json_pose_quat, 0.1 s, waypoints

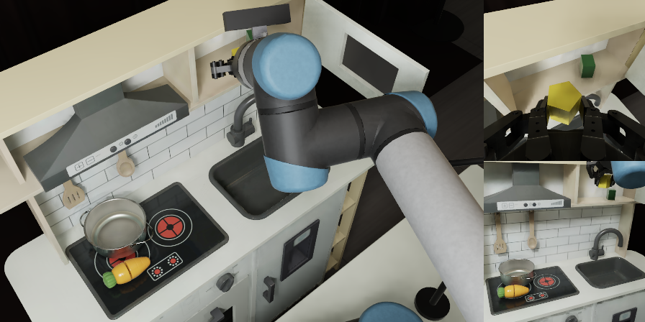R 441 -50 344, 70 -34 -63, -44 -90 0, 35. Camera -91 380 914, 50 -40 -77, -62 -78 0
{"arm": {"position": [0.441, -0.050, 0.344], "rotation": [0.096, 0.879, -0.203, 0.420], "gripper": 0.035}}

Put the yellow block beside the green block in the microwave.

{"arm": {"position": [0.463, -0.057, 0.332], "rotation": [0.085, 0.878, -0.170, 0.439], "gripper": 0.000}}
